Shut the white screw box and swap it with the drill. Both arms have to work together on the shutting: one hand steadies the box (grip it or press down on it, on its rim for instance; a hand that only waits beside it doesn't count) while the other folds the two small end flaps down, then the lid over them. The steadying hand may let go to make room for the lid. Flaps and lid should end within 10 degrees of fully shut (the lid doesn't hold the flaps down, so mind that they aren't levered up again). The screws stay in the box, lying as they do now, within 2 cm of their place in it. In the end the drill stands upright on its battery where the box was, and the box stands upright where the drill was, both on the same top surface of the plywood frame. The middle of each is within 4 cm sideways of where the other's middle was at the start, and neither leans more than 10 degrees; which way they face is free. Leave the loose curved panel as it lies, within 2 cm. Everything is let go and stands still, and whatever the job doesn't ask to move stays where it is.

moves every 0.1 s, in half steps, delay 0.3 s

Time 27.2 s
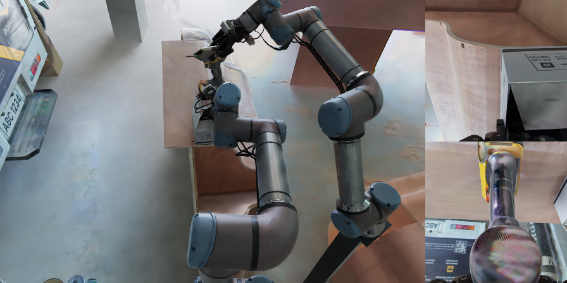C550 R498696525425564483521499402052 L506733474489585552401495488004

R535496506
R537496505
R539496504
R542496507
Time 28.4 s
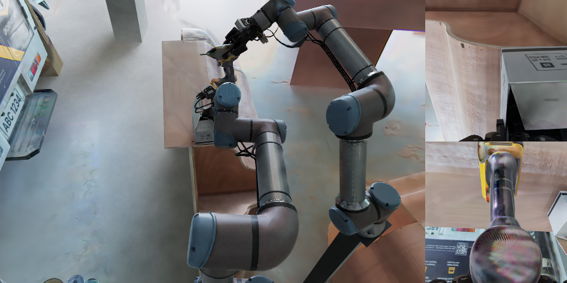C550 R512696528425564483521499402052 L506733474489585552401495488004

R543498495 L495500523
R543498495 L491500534
R533498494 L492502532
R530498493 L490502535
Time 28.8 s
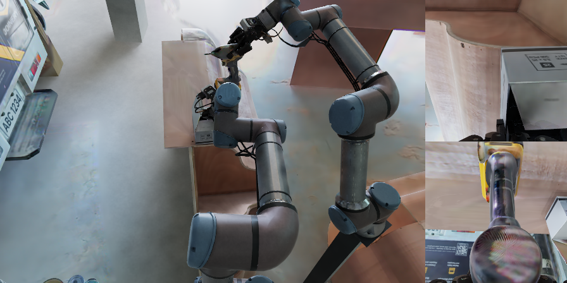C550 R516696528425564483521499402052 L506733474489585552401495488004

R527496492 L488502536
R528496489 L486502542
R522496490 L489502534
R519498489 L490502535
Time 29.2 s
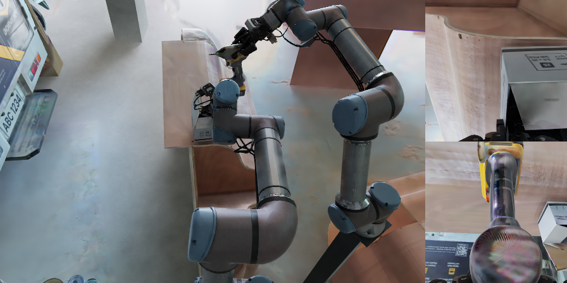C550 R521696528425564483521499402052 L505733478489585552401495488004

R518498488 L489502538
R517498486 L488502541
R514498488 L489502534
R514498488 L490502535
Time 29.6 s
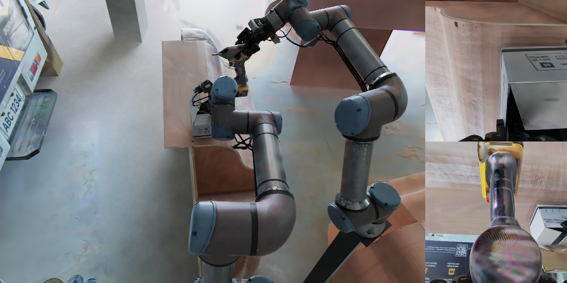C550 R523696527425564483521499402052 L503733482489585552401495488004

R512498489 L488504536
R514498488 L488504541
R510496490 L490504533
R510496490 L490502535
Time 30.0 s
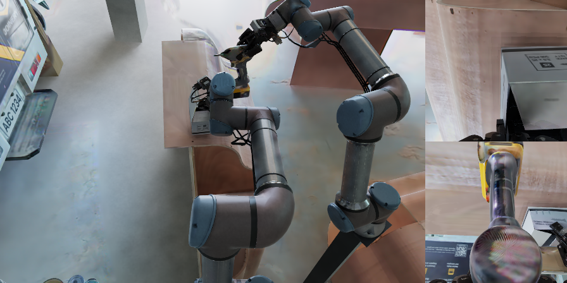C550 R525696526425564483521499402052 L502733487489585552401495488004

R510496490 L489502538
R510498490 L486502542
R509498491 L489502534
R507498492 L490504535
